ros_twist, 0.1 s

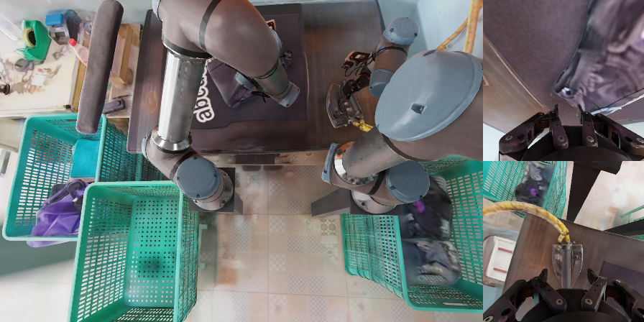R 359 -254 152, 0 0 -100, -29 96 0, 87. L 588 35 92, 49 -19 -85, 37 93 0, 44. Camera -134 98 1036, 25 8 -96, 2 -100 -8

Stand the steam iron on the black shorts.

right_twist: {linear: {x: 0.000, y: 0.000, z: 0.000}, angular: {x: 0.00, y: 0.00, z: 0.00}}
right_gripper: {position: 0.087}
left_twist: {linear: {x: 0.000, y: 0.000, z: 0.000}, angular: {x: 0.00, y: 0.00, z: 0.00}}
left_gripper: {position: 0.044}
